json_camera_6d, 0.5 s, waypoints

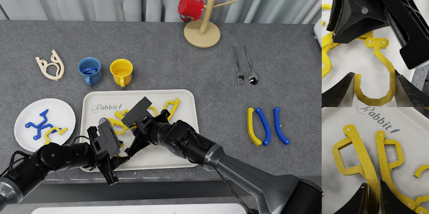R -72 67 729, -52 -2 85, 64 -68 37, 12. L -113 128 695, 58 6 81, 45 81 -38, 46. Camera 745, 6 -46 -89
{"right": {"position": [-0.072, 0.067, 0.729], "rotation": [-0.566, -0.737, -0.369, 0.635, -0.675, 0.374], "gripper": 0.012}, "left": {"position": [-0.113, 0.128, 0.695], "rotation": [0.679, -0.585, -0.444, 0.450, 0.809, -0.377], "gripper": 0.046}}

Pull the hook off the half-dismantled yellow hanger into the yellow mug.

{"right": {"position": [-0.054, 0.061, 0.740], "rotation": [-0.590, -0.728, -0.349, 0.644, -0.685, 0.340], "gripper": 0.000}, "left": {"position": [-0.118, 0.147, 0.700], "rotation": [0.703, -0.575, -0.419, 0.418, 0.811, -0.410], "gripper": 0.001}}
